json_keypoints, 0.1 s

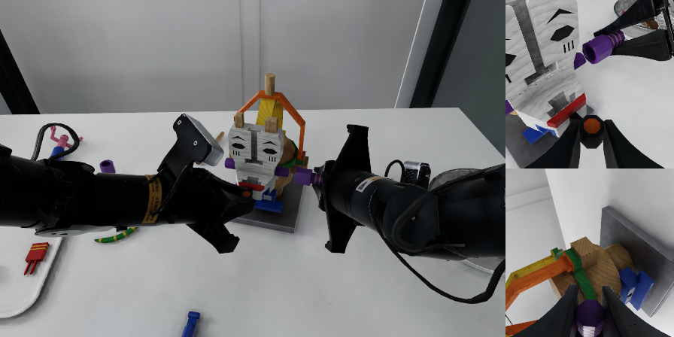R 377 -123 127, 83 24 -50, -55 17 -82, 15. L 334 -3 130, 46 -74 -49, -86 -52 -2, 17. Camera -2 -21 470, 76 1 -65, 0 -100 -1
{"right": {"points": [277.5, -151.7, 187.3, 386.5, -125.9, 141.0, 367.5, -119.9, 112.6]}, "left": {"points": [279.3, 86.2, 188.9, 318.4, -12.4, 129.8, 349.8, 6.5, 130.4]}}

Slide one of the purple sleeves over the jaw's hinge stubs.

{"right": {"points": [277.4, -151.7, 187.2, 382.5, -124.6, 135.0, 371.5, -121.1, 118.6]}, "left": {"points": [283.1, 93.4, 189.0, 326.8, -2.1, 130.0, 344.2, 7.8, 130.3]}}
